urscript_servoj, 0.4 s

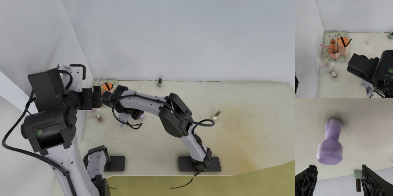R joints 61 126 104 -78 29 -74, 258 69 84, 35 -37 -86, 68 73 -3, 51. L joints 19 52 98 -87 15 13, 168 244 395, 78 0 -63, -1 -100 -1, 94. Camera -141 44 856, 52 -2 -85, 0 -100 3
servoj([1.0685, 2.2010, 1.8194, -1.3583, 0.5118, -1.2959]) # right
rq_move(115) # right
servoj([0.3316, 0.9030, 1.7131, -1.5143, 0.2641, 0.2209]) # left
rq_move(0) # left

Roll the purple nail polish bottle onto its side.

servoj([1.0978, 2.1430, 1.7836, -1.3684, 0.4650, -1.2377]) # right
rq_move(112) # right
